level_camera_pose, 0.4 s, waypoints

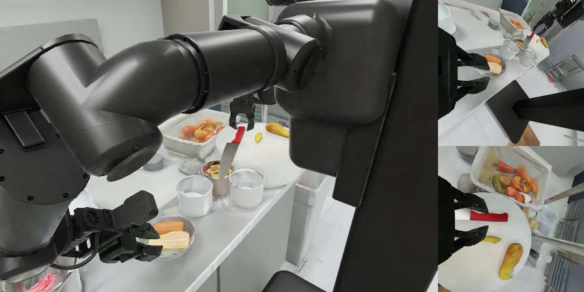R 86 528 1090, 2 93 36, 98 6 -20, 39. L -155 540 503, 39 72 57, 39 44 -81, 20. Camera 685, -1 48 87, 100 1 0
R521632523502593536598506480039 L461635376539572557539544419020

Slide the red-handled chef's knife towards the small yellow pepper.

R519632523503592539598505480040 L461635376539572557539544419021
